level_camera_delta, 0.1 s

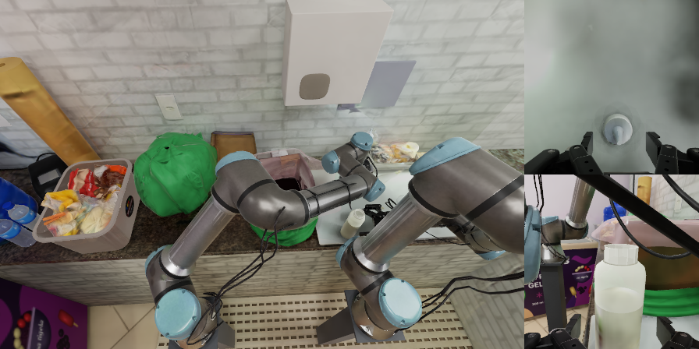R 368 866 433, -96 28 5, 5 0 100, 87. L 351 898 623, 0 100 0, -13 0 -99, 63. Camera 967, -1 78 62, 100 1 0

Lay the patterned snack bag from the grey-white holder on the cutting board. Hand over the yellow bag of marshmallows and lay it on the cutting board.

R562471501499503496501 L501385500500511500499
